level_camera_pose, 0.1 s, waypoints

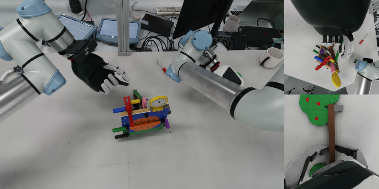R 487 796 535, 23 96 15, 72 -7 -69, 18, tips 24 111 202, 29 142 203, 11 102 144, -14 105 142, -31 108 141. L -28 569 405, 93 4 -36, -5 100 -3, 24, tips -29 101 209, -31 139 211, -15 98 148, 10 103 143, 26 109 141. Camera 804, 4 85 52, 100 -4 0
R622699384523596515572493431018t500500500i500500500m500500500r500500500l500500500 L493642351593504464495600497024t500500500i500500500m500500500r500500500l500500500

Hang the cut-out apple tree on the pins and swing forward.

R622700384521597515573494431000t499501499i500498499 L493642351593503463495600497030t500501500i500499500
